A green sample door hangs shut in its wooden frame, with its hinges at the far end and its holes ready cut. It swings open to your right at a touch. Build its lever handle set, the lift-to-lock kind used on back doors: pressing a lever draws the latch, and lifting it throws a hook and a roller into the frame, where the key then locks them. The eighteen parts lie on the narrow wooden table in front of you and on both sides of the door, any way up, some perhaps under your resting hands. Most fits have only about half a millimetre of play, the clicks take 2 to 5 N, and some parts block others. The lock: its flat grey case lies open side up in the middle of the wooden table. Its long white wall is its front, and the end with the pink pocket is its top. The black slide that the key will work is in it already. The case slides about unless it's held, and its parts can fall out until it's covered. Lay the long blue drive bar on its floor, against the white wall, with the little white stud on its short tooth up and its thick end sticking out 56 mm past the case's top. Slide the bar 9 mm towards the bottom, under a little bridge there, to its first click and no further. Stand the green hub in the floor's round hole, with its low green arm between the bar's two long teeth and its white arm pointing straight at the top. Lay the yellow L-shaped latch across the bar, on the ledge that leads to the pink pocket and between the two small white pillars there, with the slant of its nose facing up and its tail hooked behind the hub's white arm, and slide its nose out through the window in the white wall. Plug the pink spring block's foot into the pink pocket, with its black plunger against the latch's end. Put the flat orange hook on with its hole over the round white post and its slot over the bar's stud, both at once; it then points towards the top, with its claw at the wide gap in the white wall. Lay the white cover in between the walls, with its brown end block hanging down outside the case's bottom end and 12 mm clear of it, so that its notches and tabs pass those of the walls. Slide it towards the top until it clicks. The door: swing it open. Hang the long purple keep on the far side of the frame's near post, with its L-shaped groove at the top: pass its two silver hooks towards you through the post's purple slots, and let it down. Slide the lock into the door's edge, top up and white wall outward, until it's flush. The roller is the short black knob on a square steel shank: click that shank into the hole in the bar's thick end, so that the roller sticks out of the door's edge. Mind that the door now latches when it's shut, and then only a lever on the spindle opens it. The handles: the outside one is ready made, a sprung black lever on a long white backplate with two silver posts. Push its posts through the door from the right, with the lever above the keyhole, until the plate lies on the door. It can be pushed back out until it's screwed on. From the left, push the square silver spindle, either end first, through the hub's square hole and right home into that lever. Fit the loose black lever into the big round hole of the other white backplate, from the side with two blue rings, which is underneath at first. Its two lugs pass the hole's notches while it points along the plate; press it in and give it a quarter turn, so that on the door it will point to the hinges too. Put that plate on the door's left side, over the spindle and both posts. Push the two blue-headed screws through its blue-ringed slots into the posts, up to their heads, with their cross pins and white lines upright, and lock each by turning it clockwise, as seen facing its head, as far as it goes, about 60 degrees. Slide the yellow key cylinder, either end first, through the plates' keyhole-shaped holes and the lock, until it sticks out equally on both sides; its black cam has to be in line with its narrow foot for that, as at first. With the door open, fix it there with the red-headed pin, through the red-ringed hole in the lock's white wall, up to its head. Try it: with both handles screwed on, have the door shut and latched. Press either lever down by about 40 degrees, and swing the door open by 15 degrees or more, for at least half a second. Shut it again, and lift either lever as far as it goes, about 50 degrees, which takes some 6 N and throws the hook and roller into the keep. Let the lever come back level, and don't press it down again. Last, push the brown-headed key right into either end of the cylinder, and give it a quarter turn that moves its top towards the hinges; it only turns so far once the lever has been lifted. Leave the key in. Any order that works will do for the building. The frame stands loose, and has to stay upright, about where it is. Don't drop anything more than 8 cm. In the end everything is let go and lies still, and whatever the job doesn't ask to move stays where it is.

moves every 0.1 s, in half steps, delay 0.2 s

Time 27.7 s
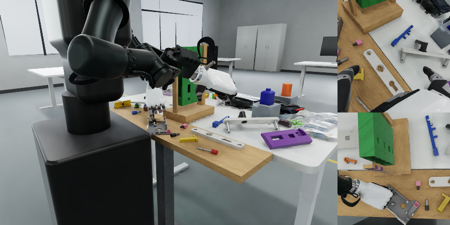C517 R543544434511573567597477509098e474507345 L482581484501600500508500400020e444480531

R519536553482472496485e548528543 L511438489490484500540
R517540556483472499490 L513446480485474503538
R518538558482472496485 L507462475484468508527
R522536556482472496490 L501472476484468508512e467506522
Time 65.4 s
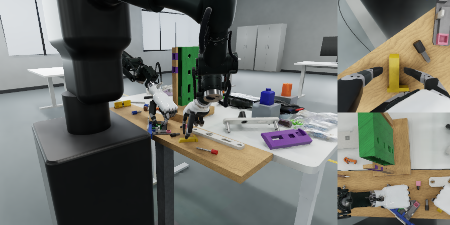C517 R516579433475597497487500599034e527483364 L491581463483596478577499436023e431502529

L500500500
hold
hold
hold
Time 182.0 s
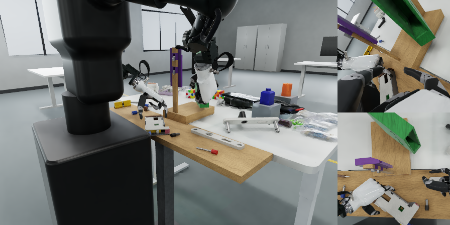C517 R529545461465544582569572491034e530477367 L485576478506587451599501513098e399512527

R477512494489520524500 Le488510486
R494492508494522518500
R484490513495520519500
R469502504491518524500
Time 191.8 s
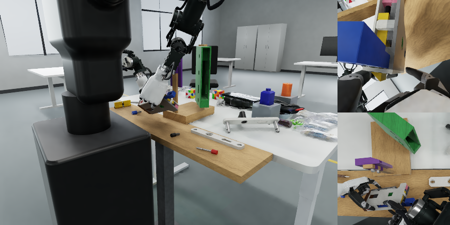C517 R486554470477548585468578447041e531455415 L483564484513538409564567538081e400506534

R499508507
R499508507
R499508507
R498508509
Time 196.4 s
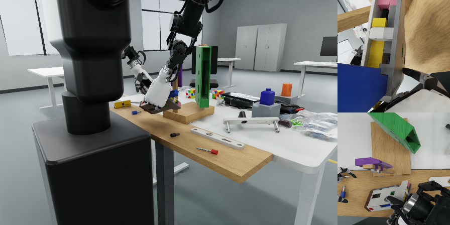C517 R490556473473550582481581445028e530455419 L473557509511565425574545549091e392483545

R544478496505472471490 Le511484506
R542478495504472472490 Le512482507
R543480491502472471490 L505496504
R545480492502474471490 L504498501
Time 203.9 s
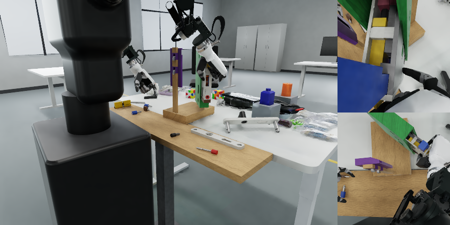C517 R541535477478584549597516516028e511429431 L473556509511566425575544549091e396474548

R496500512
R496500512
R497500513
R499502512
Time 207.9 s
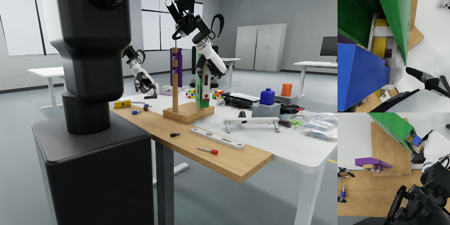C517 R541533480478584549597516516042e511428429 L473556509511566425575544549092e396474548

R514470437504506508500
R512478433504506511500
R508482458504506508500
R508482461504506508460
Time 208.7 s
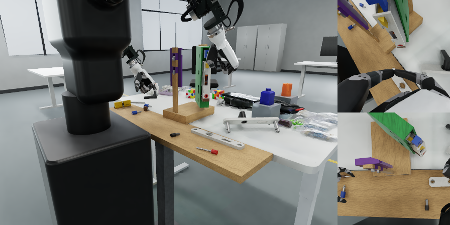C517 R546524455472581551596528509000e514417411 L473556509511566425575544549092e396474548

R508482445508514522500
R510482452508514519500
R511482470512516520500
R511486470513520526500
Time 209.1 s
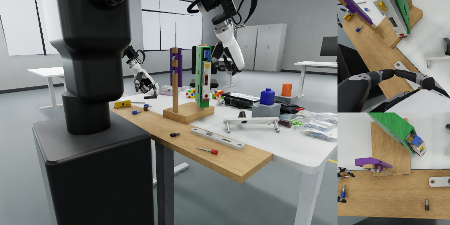C517 R547522444467576556592539502000e515415401 L473556509511566425575544549092e396474548

R510490475513522528500
R508490483513522528500
R506494489513522528500
R505498494513524528500
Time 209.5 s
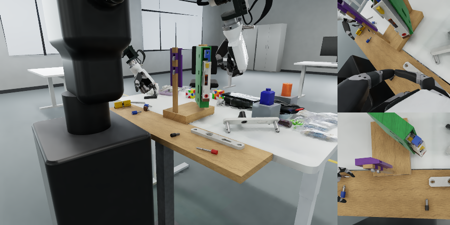C517 R548520438462564566583556494000e516415391 L473556509511566425575544549092e396474548

R504502498513524528500
R502506504513522528500
R500510510515522530500
R499514514512522530500
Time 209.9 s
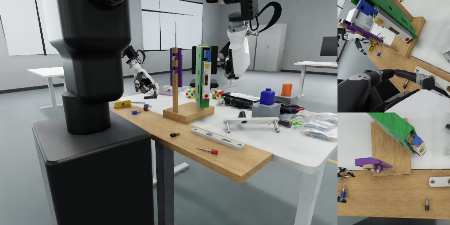C517 R549520437462550578568572487000e519418386 L473556509511566425575544549092e396474548

R497522520512522530500
R496526528513522528500
R492536532512522530500
R492540539512522530500
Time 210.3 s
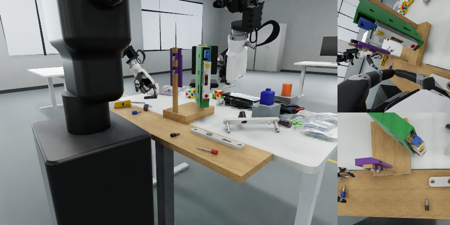C517 R548522442466533588549586486000e524424386 L473556509511566425575544549092e396474548

R488548544511520529500
R486552550510518526500
R487544539506512518500
R487544539505510517500
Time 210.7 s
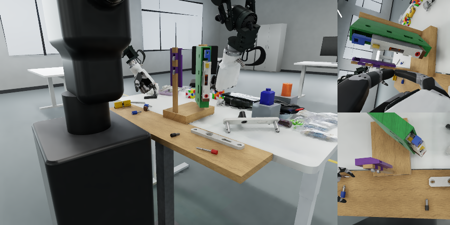C517 R547529452476518595529595490000e530433389 L473556509511566425575544549092e396474548

R488542551508514519500
R484546549508512519500
R485546544508510519500
R488540541508510516500
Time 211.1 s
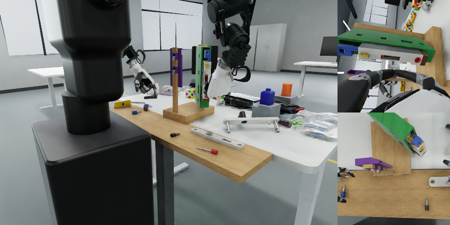C517 R545536461483509598516599493000e534443395 L473556509511566425575544549092e396474548

R487534536504510514500
R489528530504508511500
R493522525504504508500
R494512513
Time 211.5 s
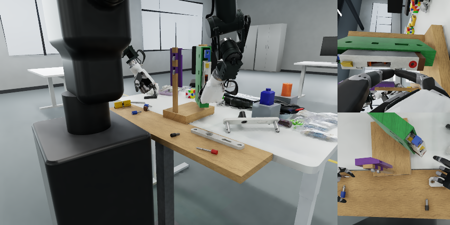C517 R544543469490503600505600498000e535452399 L473556509511566425575544549092e396474548

R496506515
R498502519502502501500
R498502519
R498502516502502501500
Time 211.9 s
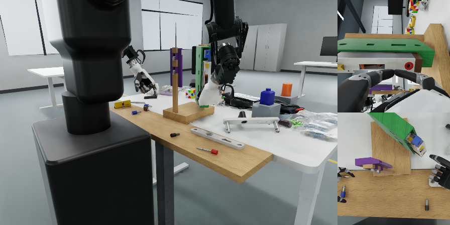C517 R543546472492501600502600499000e536456401 L473556509511566425575544549092e396474548

R499502514
R499502514
R499502514502500501500
R497500513
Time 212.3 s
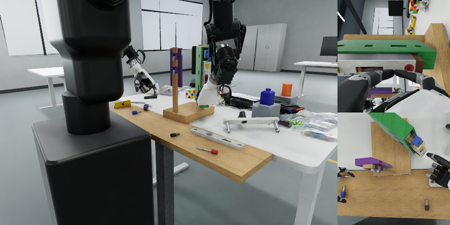C517 R542546475493501600501600499000e535457402 L473556509511566425575544549092e396474548

R499500507
R499500504
R499500504
R499498504
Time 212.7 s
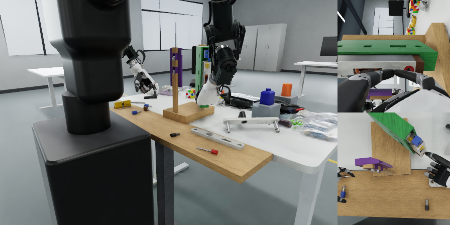C517 R542546476493500600500600500000e535457403 L473556509511566425575544549092e396474548

R499498504
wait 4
R501500506
R500500510
R498500509
R497502510
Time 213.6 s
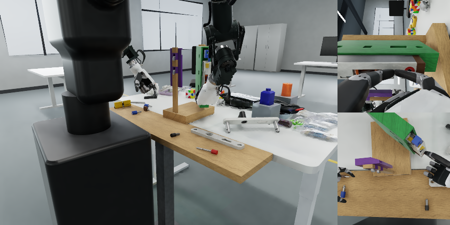C517 R542546477493500600500600500000e535458404 L473556509511566425575544549092e396474548

R499500512
R497500510
R497500510
R497500513
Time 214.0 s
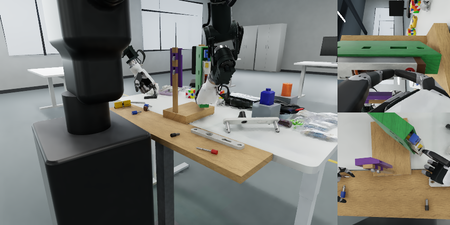C517 R542546479493500600500600500000e535458405 L473556509511566425575544549092e396474548

R497500513
R497500513499502502500
R497500510
R497500510
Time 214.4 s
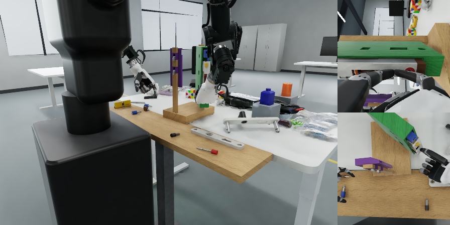C517 R542546481494500600500600500000e535458406 L473556509511566425575544549092e396474548

R497500513
R497500513
R497500510
R498500509
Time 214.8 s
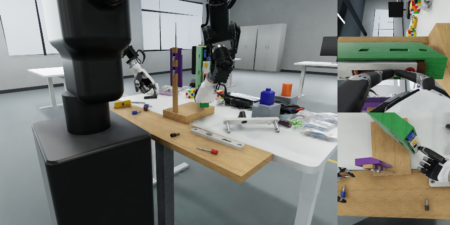C517 R542546484495500600500600500000e534459407 L473556509511566425575544549092e396474548

R498500509
R498500509
R497500508
R498498506
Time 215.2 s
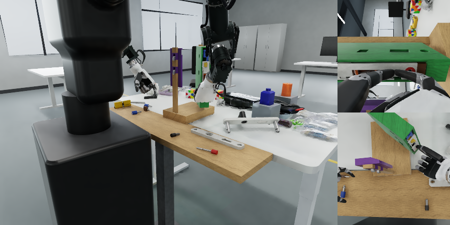C517 R542546485494500600500600499000e534459408 L473556509511566425575544549092e396474548

R500500500
hold
hold
hold
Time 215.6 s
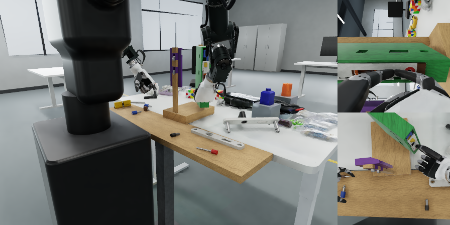C517 R542546486495501600500600499000e534459408 L473556509511566425575544549092e396474548

R501502470500502503500
R500502442
R505506442
R494510462500512516514
R482518468502520527507
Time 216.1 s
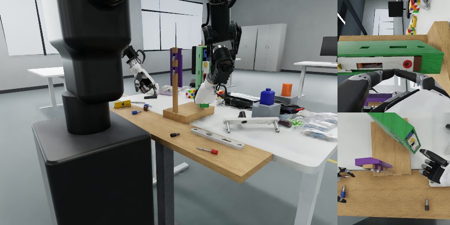C517 R541546480494500600498600500000e535459405 L473556509511566425575544549092e396474548

R474526465500522533500
R475526467500522533500
R475526470500522533505
R474528469500522533505
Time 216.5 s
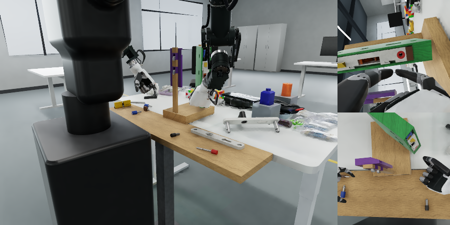C517 R538549474507499600481598502004e536461400 L473556509511566425575544549092e396474548

R475528470501522531506
R474528469502522532506
R474526469501522534507
R472528468500522533506
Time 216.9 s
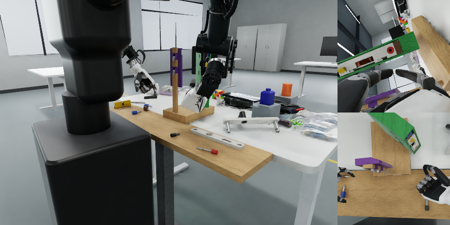C517 R533553470522501597460591509005e536466395 L473556509511566425575544549092e396474548

R474528469500522533507
R474528469500520533507
R474528469500520533508
R471526469500522533506e489536459
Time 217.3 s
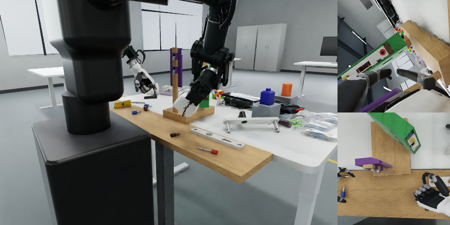C517 R528558465536506593442580517009e536472390 L473556509511566425575544549092e396474548

R469526468501522534507e487538454
R471532462498522534507
R472532465500522533508
R472528471500522533506
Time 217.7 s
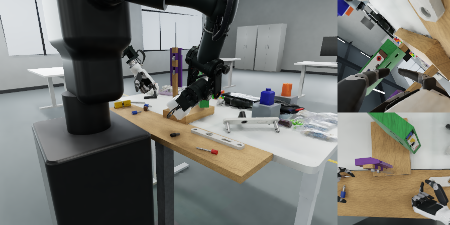C517 R523562460547514587429564528014e534479383 L473556509511566425575544549092e396474548

R471528469500522533507e476538450
R471526469500520533506e471538444
R467538454496522535506
R470532461498522534505
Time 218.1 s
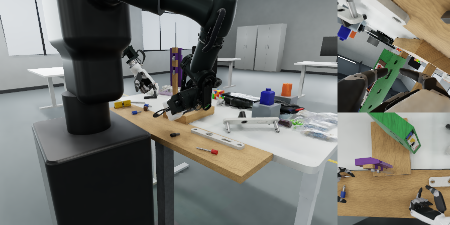C517 R519566457556524580422547541019e530485377 L473556509511566425575544549092e396474548

R471526469502520532500
R469526471502520532500e464534459
R468528472500522533500e460534453
R464536459496522535500
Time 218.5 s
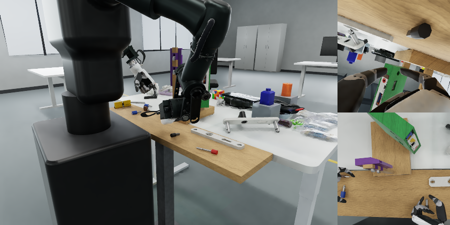C517 R514570451560536571420528553020e526491370 L473556509511566425575544549092e396474548

R469530465498518532500
R475522477500516526500
R480516484501514521500e465520470
R483510489500506513500e468516470
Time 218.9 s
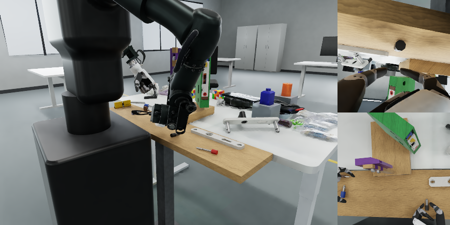C517 R509575446561549563425511565020e519496364 L473556509511566425575544549092e396474548

R480518480496504512500
R485514483499506512500
R489510489501508511500
R489508491501506511500e470512476
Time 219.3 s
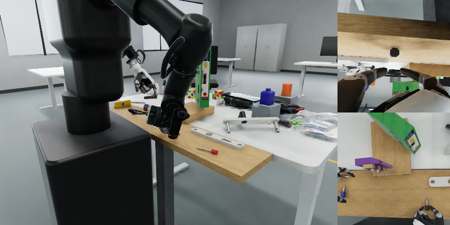C517 R506577444559554559428503569021e514499360 L473556509511566425575544549092e396474548

R489508491500506510500e465512473
R478516480496506512500
R483510489498504509500
R494502498
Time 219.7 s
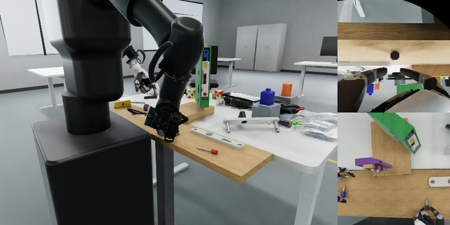C517 R505579442559558557431499572021e510501357 L473556509511566425575544549092e396474548

Re487504490
Re487504490
R489506494
R492502497
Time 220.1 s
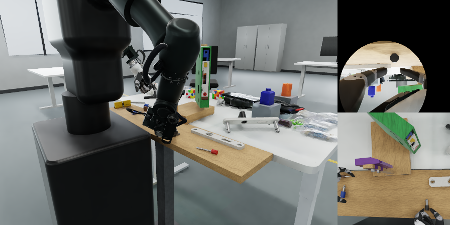C517 R505579442558559556432497574021e508501355 L473556509511566425575544549092e396474548

hold
hold
hold
hold
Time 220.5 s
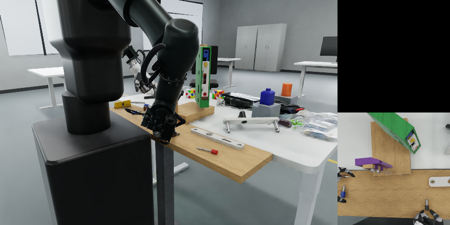C517 R504579441558559556432497573021e508502355 L473556509511566425575544549092e396474548

hold
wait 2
R502506501
R503510502
R503510505
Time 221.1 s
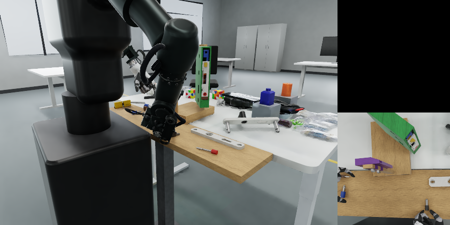C517 R504580441558560556432497573021e507502355 L473556509511566425575544549092e396474548

R504510508e475514493
R504508508e467516490
R491518495
R494516498
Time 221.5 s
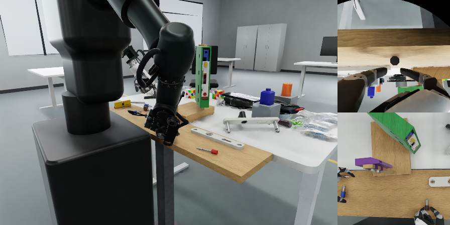C517 R506581443558558557432497573021e506503355 L473556509511566425575544549092e396474548

R502510504
R502508507e471514495
R502506507e465516493
R487514494
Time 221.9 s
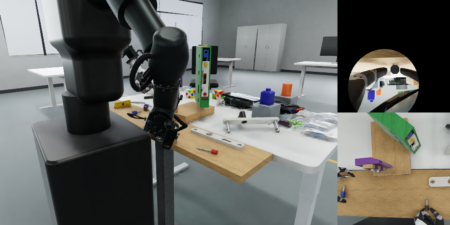C517 R506583443558559556432497573021e503505355 L473556509511566425575544549092e396474548

R490508497
hold
hold
hold
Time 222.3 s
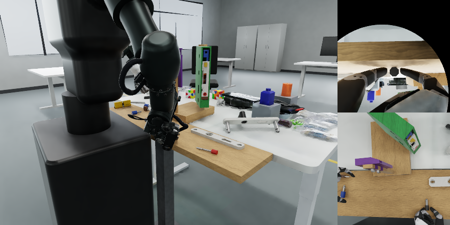C517 R505584443558560556432497573021e499507354 L473556509511566425575544549093e396474548

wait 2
R502500501499500502477
R502500501499500502477
R502498501502500501492
R501500498500500500492
R501502498500500500492
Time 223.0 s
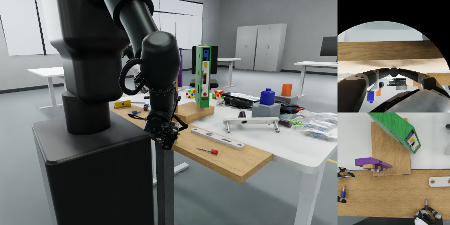C517 R505584443557560556432496573013e499507354 L473556509511566425575544549093e396474548

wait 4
R501468506500496497492
R503438512499492494492
R510434526498484486492
R516450535496474479492e526480500
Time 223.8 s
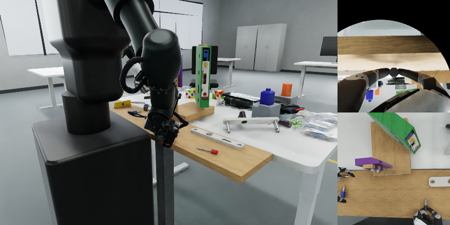C517 R505581444557559557431497572013e500505353 L473556509511566425575544549093e396474548

R518454545497470475492e530486511
R513458546497470475492
R515456545497470475492
R519456543497470472492
